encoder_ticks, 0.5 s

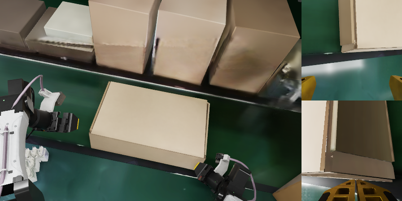R joints -19 94 40 2 -45 14, 371 -210 70, 65 53 -55, 1 -72 -69, 0. L joints 28 100 98 -77 33 21, 356 295 223, 41 -40 -82, -4 -91 42, 83. Camera 1 -2 950, 59 3 -81, 18 -98 9
1835,3113,2503,2074,1539,2206,0,2363,3180,3163,1175,2425,2287,83

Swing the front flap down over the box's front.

1843,3144,2474,2099,1565,2193,0,2363,3180,3163,1175,2425,2287,84
